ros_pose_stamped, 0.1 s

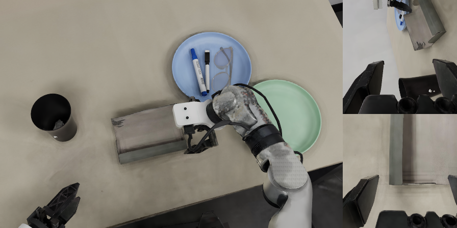R 346 -67 36, -5 61 -79, 100 6 -1, 78. L 228 162 145, 69 -65 -32, -23 21 -95, 54. Camera 68 7 942, 34 -6 -94, -16 -99 0
right_pose: {position: {x: 0.3462, y: -0.0673, z: 0.0355}, orientation: {x: -0.650, y: -0.688, z: -0.216, w: 0.240}}
right_gripper: {position: 0.0784}
left_pose: {position: {x: 0.2280, y: 0.1621, z: 0.1454}, orientation: {x: -0.322, y: 0.744, z: -0.538, w: 0.229}}
left_gripper: {position: 0.0545}

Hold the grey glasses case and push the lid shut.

right_pose: {position: {x: 0.3470, y: -0.0676, z: 0.0267}, orientation: {x: -0.649, y: -0.690, z: -0.217, w: 0.238}}
right_gripper: {position: 0.0791}
left_pose: {position: {x: 0.2281, y: 0.1621, z: 0.1454}, orientation: {x: -0.322, y: 0.745, z: -0.538, w: 0.230}}
left_gripper: {position: 0.0552}
